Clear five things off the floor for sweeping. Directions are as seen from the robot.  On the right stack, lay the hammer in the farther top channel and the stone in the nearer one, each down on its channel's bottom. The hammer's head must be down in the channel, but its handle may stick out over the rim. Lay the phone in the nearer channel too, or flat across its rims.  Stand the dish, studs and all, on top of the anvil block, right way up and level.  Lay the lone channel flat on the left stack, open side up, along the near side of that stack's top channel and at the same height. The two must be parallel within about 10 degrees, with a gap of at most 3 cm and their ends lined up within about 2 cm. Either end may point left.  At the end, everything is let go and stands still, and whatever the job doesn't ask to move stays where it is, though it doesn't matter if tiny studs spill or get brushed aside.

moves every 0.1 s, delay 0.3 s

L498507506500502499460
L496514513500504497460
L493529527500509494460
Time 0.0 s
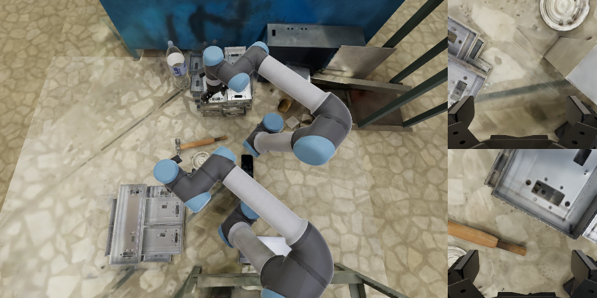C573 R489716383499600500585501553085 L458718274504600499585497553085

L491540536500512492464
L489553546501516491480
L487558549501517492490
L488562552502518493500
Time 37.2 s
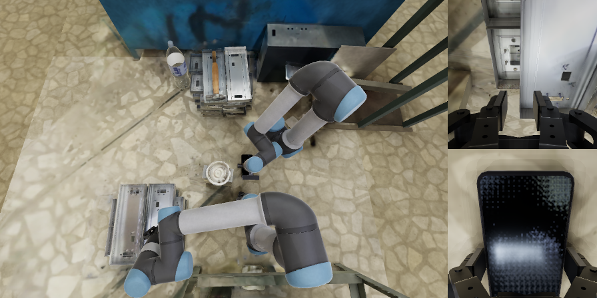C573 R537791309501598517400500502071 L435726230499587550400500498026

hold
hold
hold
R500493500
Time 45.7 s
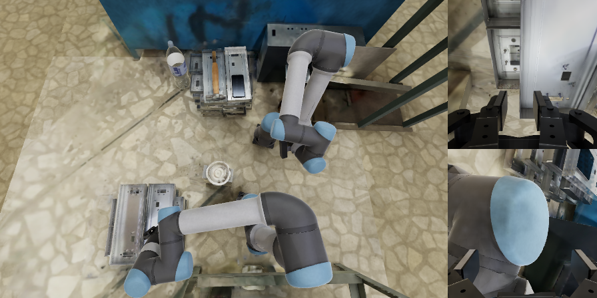C573 R578723345479559578476420555085 L435726230499587550400500498026

R544528537498475504500
R544529542496476504500
R542532552488480501500
R540535558483483497500
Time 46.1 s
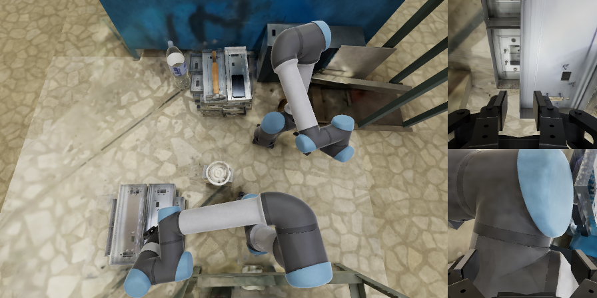C573 R594732352451557566462418542085 L435726230499587550400500498026

R531537566479489486500
R524538570480493477500
R510541572490495469500
R501544572498496467500
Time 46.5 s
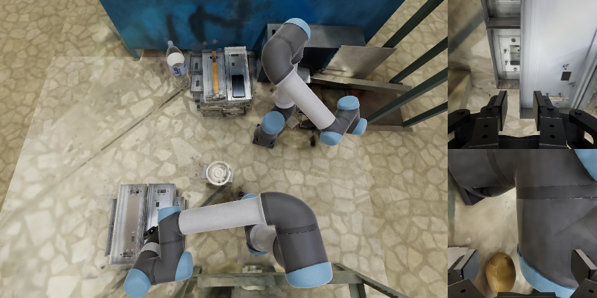C573 R609743371438566543451425544085 L435726230499587550400500498026

R491546562505495472500
R488546554505495477500
R488539532503496489500
R490532519501498496500
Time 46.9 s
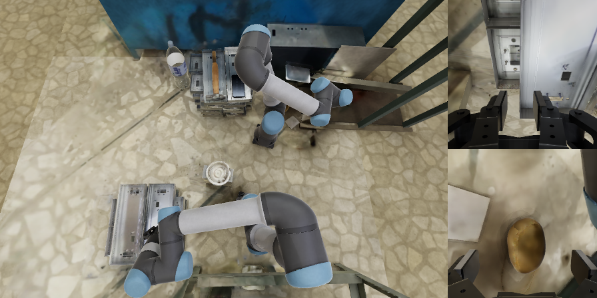C573 R613758396464588531426453547085 L435726230499587550400500498026

R495516506
R497507503
hold
hold
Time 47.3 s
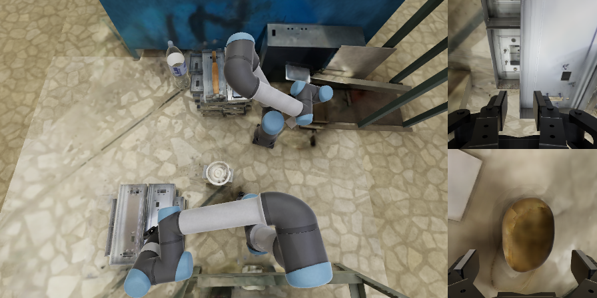C573 R609773408475591533418462543085 L435726230499587550400500498026

hold
R496509505500506500500
R492518509500511500500
R489530514500511500500
R490534515500506500500
R492530512
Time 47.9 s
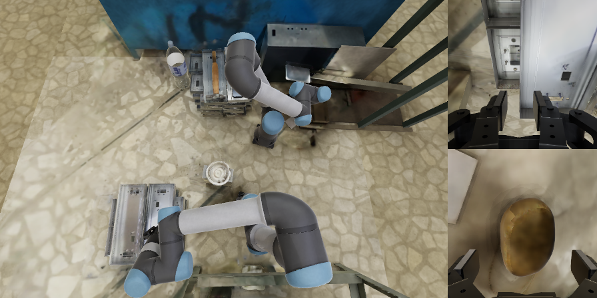C573 R607775409477591534421462548085 L435726230499587550400500498026

R494521509
R497510504
R498505502
hold
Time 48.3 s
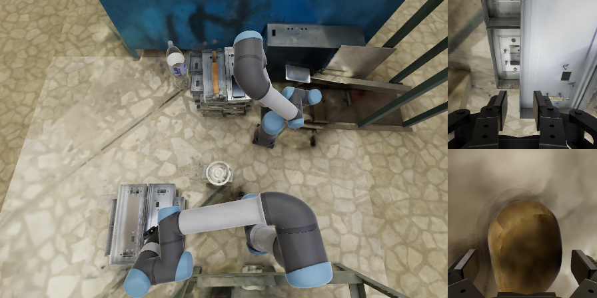C573 R605785413479591535423463552085 L435726230499587550400500498026

hold
hold
R500498500500500500460
R500497500500500500460
R500497500500500500460
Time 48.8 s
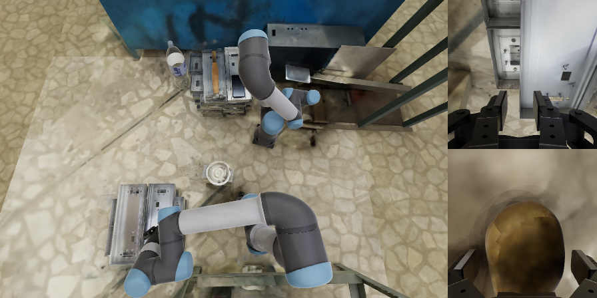C573 R604787414479591535423462552085 L435726230499587550400500498026

R500499500500500500460
R501499500500500499460
R501499500500500499460
R502493498
